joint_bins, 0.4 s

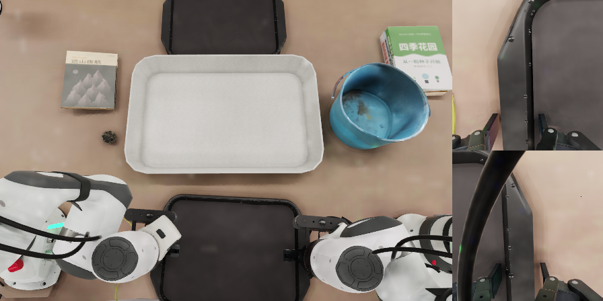R joints 65 5 28 -169 -19 173 115, -48 -209 18, 0 0 -100, -3 -100 0, 52. L joints -79 8 -14 -165 13 172 -104, -40 188 16, 0 0 -100, -3 -100 0, 51. Camera 1 3 860, 28 1 -96, 2 -100 0

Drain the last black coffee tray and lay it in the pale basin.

129 129 126 129 125 129 130 0 131 128 125 128 124 128 131 0
